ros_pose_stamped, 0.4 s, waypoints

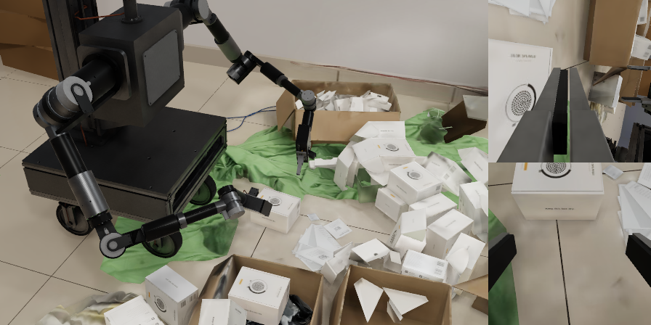R 421 -28 204, 10 69 -71, 99 -14 0, 65. L 495 244 193, 10 -87 -49, 4 -49 87, 0. Camera 874 -1413 1387, -28 78 -56, 94 34 0
right_pose: {position: {x: 0.4215, y: -0.0279, z: 0.2045}, orientation: {x: -0.699, y: -0.606, z: -0.288, w: 0.247}}
right_gripper: {position: 0.0649}
left_pose: {position: {x: 0.4946, y: 0.2436, z: 0.1930}, orientation: {x: 0.862, y: 0.044, z: 0.034, w: 0.505}}
left_gripper: {position: 0.0000}

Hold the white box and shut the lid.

finished: true
